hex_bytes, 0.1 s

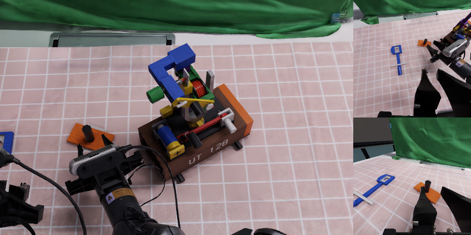R -162 794 387, -43 26 86, 90 2 44, 44. L -247 651 246, 8 79 60, 98 3 -17, 26. Camera 861, 0 87 49, 100 0 0

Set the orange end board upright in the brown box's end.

8008008008098067FC8F7800800800800800800BE9
